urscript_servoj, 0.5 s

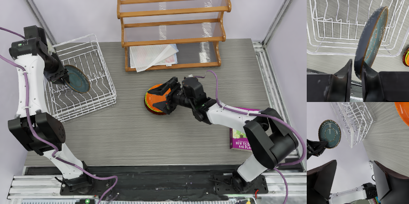R joints 35 92 48 19 -20 91, 316 27 161, 50 77 -40, -37 -23 -90, 63. L joints 14 102 111 -78 2 -17, 358 373 241, 37 4 -93, 47 -87 15, 13. Camera -154 5 958, 49 3 -87, 0 -100 -4
servoj([0.6087, 1.6071, 0.8378, 0.3274, -0.3412, 1.5903]) # right
rq_move(77) # right
servoj([0.2396, 1.7763, 1.9428, -1.3599, 0.0399, -0.2969]) # left
rq_move(220) # left

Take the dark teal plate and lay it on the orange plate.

servoj([0.7591, 1.7688, 0.9806, 0.5707, -0.2115, 1.8004]) # right
rq_move(74) # right
servoj([0.0554, 1.5985, 1.6049, -1.0464, 0.4502, -0.5508]) # left
rq_move(255) # left
